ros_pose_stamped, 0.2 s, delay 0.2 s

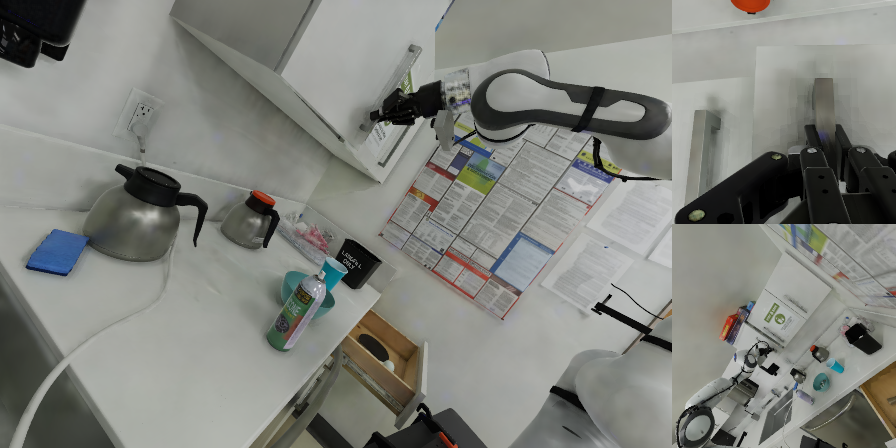R 627 188 562, 78 19 -60, -25 97 -1, 14. Camera 73 659 381, 70 -70 -15, -54 -65 53
pose: {position: {x: 0.6275, y: 0.1881, z: 0.5620}, orientation: {x: -0.117, y: 0.887, z: 0.050, w: 0.444}}
gripper: {position: 0.0136}

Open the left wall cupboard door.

pose: {position: {x: 0.5625, y: 0.1805, z: 0.5600}, orientation: {x: -0.027, y: 0.894, z: 0.010, w: 0.447}}
gripper: {position: 0.0000}
